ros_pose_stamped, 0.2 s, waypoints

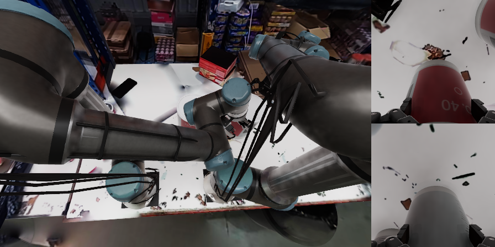R 325 -369 161, -26 34 -91, -80 -60 0, 88. L 244 -262 165, 26 -34 -90, 80 60 0, 88. Camera -111 6 757, 50 -6 -86, -6 -100 3
right_pose: {position: {x: 0.3253, y: -0.3693, z: 0.1609}, orientation: {x: -0.873, y: 0.436, z: 0.195, w: 0.097}}
right_gripper: {position: 0.0876}
left_pose: {position: {x: 0.2445, y: -0.2621, z: 0.1649}, orientation: {x: 0.435, y: 0.873, z: -0.097, w: 0.197}}
left_gripper: {position: 0.0876}

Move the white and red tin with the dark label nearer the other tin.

right_pose: {position: {x: 0.3319, y: -0.3497, z: 0.1596}, orientation: {x: -0.883, y: 0.414, z: 0.201, w: 0.095}}
left_pose: {position: {x: 0.2508, y: -0.2529, z: 0.1644}, orientation: {x: 0.409, y: 0.884, z: -0.095, w: 0.203}}
